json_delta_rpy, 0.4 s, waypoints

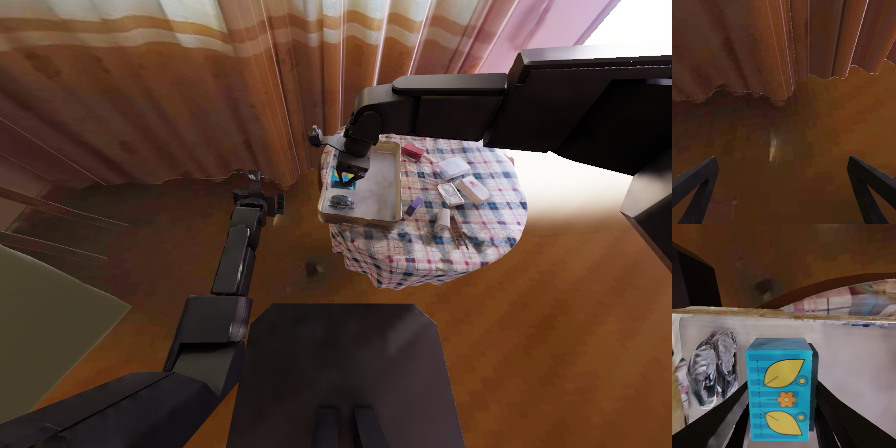R 566 2 59, 2 22 -98, 99 -12 -1, 42. L 616 265 -82, 86 8 -51, 1 -99 -14, 99. Base. Camera 219 28 418, 50 0 -87, 0 -100 0

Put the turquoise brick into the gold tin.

{"right": {"position": {"x": 3.1, "y": -2.1, "z": -13.8}, "rotation": {"roll": -0.2, "pitch": -0.4, "yaw": -1.6}, "grip": 0.30}, "left": {"position": {"x": -0.2, "y": 0.1, "z": -0.3}, "rotation": {"roll": 0.0, "pitch": 0.1, "yaw": 0.0}}}
